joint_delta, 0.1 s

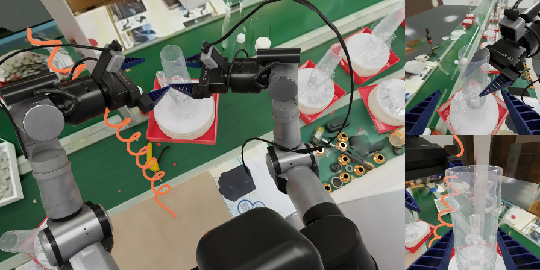R joints -57 -24 -20 -97 -68 84 -118, 550 -86 504, 58 80 -17, 81 -58 1, 64. L joints -88 33 -5 -57 89 82 129, 541 -33 555, 23 -91 -34, -97 -25 0, 102. Camera 147 27 1134, 32 -16 -94, -44 -90 0

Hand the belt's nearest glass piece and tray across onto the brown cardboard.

R466502499597446505423458 L500500500500500500500501
